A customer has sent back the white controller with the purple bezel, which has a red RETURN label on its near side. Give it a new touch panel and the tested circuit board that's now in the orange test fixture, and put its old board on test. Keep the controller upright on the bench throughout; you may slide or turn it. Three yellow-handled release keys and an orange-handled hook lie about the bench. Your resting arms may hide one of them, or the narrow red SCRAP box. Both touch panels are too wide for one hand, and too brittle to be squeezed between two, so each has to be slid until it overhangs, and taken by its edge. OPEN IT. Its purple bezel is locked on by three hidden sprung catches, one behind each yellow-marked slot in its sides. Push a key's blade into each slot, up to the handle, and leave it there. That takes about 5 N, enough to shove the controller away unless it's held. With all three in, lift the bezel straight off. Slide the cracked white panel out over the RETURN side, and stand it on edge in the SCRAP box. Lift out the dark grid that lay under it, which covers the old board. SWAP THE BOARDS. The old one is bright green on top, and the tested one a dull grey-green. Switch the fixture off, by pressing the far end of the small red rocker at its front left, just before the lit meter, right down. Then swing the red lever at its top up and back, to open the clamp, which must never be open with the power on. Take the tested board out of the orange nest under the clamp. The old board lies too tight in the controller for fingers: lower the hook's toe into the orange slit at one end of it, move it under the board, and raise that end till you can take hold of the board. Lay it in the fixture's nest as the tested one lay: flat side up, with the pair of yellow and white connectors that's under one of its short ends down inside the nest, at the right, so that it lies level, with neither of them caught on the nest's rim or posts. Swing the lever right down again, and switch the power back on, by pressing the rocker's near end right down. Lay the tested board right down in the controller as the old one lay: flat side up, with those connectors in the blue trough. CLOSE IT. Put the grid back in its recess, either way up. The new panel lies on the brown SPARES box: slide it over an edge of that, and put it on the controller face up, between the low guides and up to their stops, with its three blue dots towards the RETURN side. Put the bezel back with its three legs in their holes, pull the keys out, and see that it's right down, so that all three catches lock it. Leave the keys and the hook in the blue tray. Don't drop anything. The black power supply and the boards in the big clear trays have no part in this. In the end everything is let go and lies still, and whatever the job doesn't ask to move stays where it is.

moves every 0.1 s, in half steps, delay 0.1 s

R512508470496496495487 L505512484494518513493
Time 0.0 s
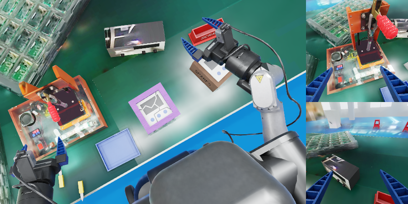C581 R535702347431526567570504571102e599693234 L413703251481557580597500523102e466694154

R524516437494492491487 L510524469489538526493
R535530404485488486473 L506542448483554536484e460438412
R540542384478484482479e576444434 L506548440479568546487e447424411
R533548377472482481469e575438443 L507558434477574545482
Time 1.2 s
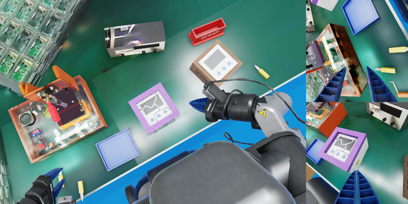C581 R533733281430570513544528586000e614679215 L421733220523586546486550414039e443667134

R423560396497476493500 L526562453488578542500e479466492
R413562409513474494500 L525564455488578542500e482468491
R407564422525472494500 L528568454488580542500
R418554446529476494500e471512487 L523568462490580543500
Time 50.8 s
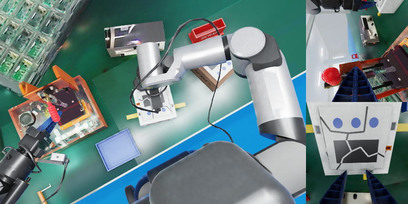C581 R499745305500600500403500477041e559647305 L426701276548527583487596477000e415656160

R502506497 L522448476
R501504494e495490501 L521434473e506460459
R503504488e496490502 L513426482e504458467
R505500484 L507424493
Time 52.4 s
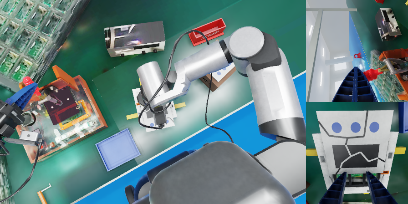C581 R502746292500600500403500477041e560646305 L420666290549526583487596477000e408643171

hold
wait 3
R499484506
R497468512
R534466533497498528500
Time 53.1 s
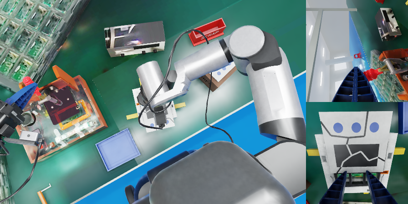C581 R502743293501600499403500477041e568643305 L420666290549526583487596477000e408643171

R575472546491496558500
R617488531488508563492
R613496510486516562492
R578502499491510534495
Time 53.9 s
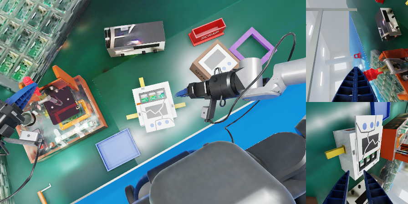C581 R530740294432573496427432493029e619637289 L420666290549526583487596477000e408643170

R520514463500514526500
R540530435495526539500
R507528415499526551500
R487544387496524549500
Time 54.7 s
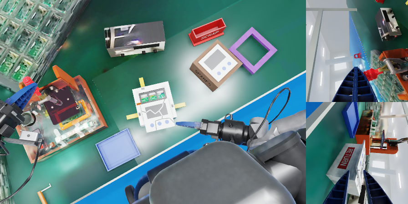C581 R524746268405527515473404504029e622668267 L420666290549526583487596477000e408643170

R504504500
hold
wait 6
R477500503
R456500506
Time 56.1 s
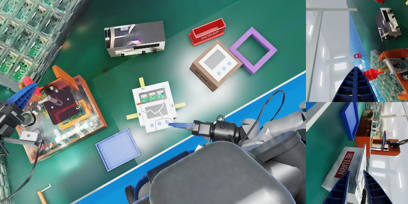C581 R517747269405528515472404504029e619671267 L420666290549526583487596477000e408643170

R491498504500498500470
R493496503500498500470
R496496502502500501485
R502500501500500500488
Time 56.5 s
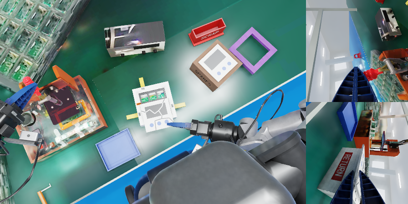C581 R516746269405527514473404504012e619671267 L420666290549526583487596477000e408643170

R500494500500500500489
R499486502501500498489
R497472501
R496460502
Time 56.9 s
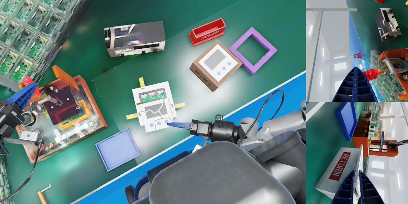C581 R515743269405528514473404503009e620669267 L420666290549526583487596477000e408643170

R496454502497500501491
R496456502498500499494
R499474502500500500495
R497486501499500502495
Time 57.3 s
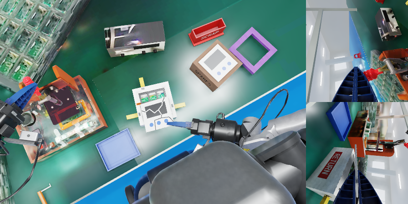C581 R515735269405528514473404504005e623665268 L420666290549526583487596477000e408643170

R499498502500500500495e505500491
Re504502490
hold
hold
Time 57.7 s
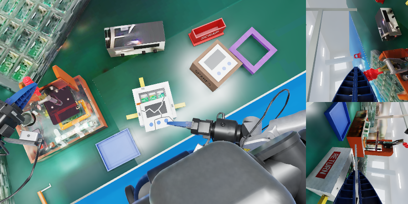C581 R515735269405528514472404504005e624664268 L420666290549526583487596477000e408643170

hold
R479474515495498509495
R460452532488496516495
R443434566484498523495
R439426589480500525495
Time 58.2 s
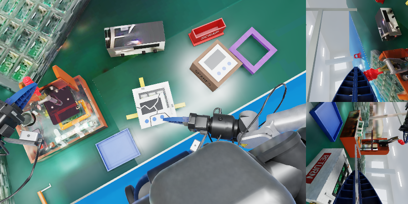C581 R508727276402519511482403515005e621663273 L420666290549526583487596477000e408643170

R452436613479506520495
R468450626476510513495
R488462635476514504495
R502468639477518495495e498460527
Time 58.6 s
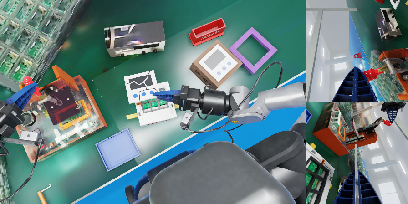C581 R501717300402512515494407535005e616658283 L420666290549526583487596477000e408643170

R521478639476520485495e509448520
R532478639476522481495
R545482633479524473495
R553484628479524466495
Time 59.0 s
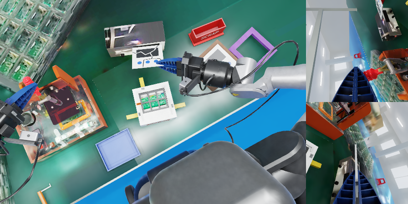C581 R508715328409531527488417555005e617646288 L420666290549526583487596477000e408643170

R562484617479524457495
R568486614481524451495
R573488599481526444495
R581494594481526435495
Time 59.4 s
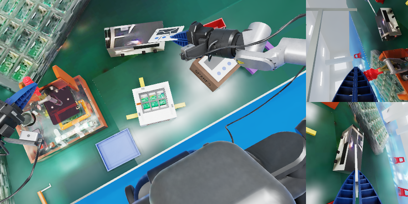C581 R522715349433567533473437572005e614633293 L420666290549526583487596477000e408643170

R588506579484526427495
R578504564485526428496
R573514545489526423496
R573522533491524419495
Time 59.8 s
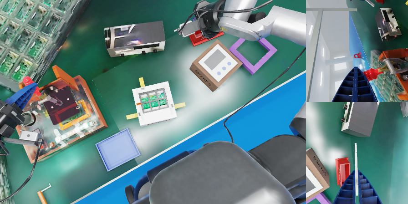C581 R544720362489594531461467586005e599632301 L420666290549526583487596477000e408643170

R553524516495518431495
R542520507497514444495
R522512502497508470495
R503502502500502493495
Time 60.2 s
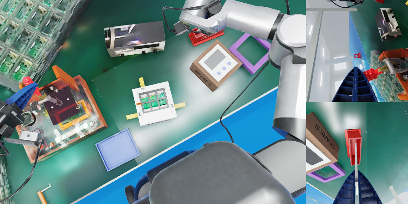C581 R553724364529592526461486591005e580637307 L420666290549526583487596477000e408643170

R502498504
R503498502
hold
hold
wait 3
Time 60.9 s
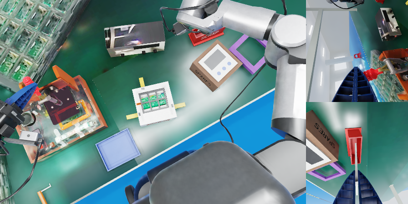C581 R553724364529592526461486591005e578638307 L420666290549526583487596477000e408643170

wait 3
R503510502
R507520504
R506538501
R503550499
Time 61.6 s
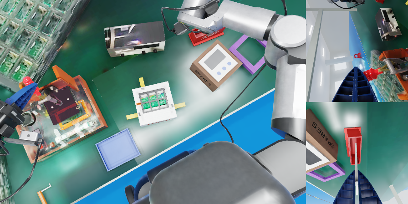C581 R554727365529592527461486591005e578639307 L420666290549526583487596477000e408643170

R502554497e479516499
R504554498e479516499
R502548501
R501552498
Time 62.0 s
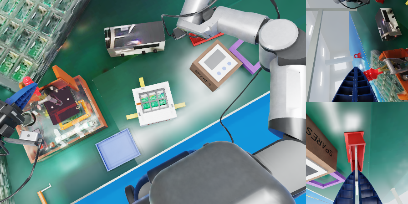C581 R554738365529592527461486591005e574643307 L420666290549526583487596477000e408643170

R502540497
R504526498
R501512498
R502506497
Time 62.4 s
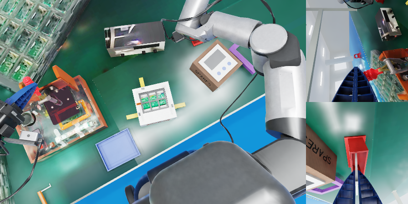C581 R554743366529592527461486591005e572646306 L420666290549526583487596477000e408643170

R500506496
R500506496
R500506496
R500506496
R500506496
R502504497
R502504497
R502504497500502500519
R502502497500502500519
R499500497500500500514
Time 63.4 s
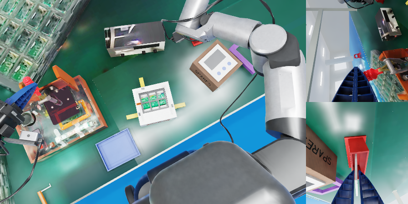C581 R554744365529592527461486591021e572646306 L420666290549526583487596477000e408643170

hold
R495482497
R491464492
R484456492
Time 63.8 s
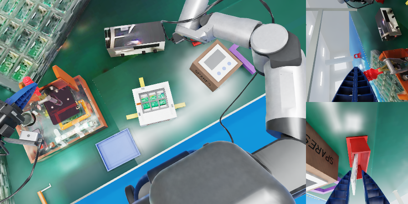C581 R554741364530592526461486591023e573645306 L420666290549526583487596477000e408643170

R482456491
R504466479499536513525
R525476466498574527525e536470503
R526490462497586531538e540478499
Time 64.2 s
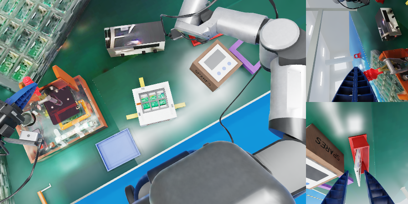C581 R554735358526595517490485598045e578641307 L420666290549526583487596477000e408643170

R514498462498584529526
R505514454497584531519
R506524452497582531508
R510520457495566527500
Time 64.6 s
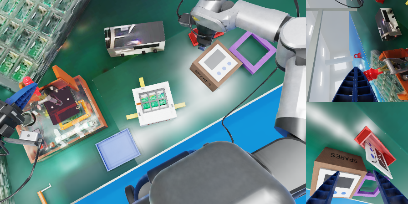C581 R555737349510599504554491584076e588639305 L420666290549526583487596477000e408643170

R511514462495552523500
R507506481499528513500
R504500493498506503500
R497496501
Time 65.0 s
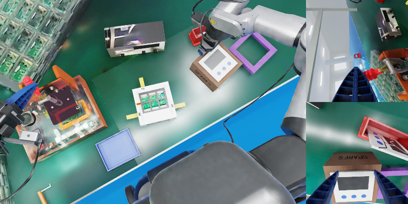C581 R557739343500600500572500569077e596638303 L420666290549526583487596477000e408643170

R498496503
R496496502
R495498501
R495498501
R496496502
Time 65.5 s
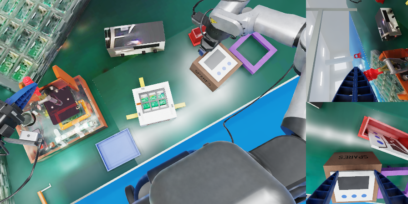C581 R557740343500600500572500569077e596638303 L420666290549526583487596477000e408643170

R496496502
R496496502
R496496502
R496496502
R496496502
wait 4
R500512500
R501524498
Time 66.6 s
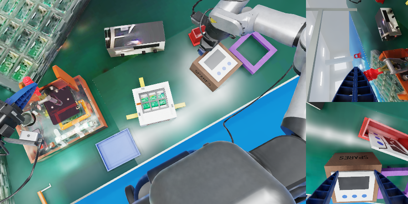C581 R556740344500600500572500569077e595639303 L420666290549526583487596477000e408643170

R502526497
R504522498
R503514499
R505512499
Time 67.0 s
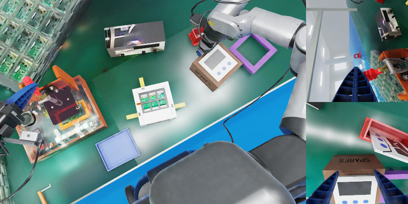C581 R556743344500600500572500569077e595641303 L420666290549526583487596477000e408643170

R505508499
R508506495
R509504494
R512502491
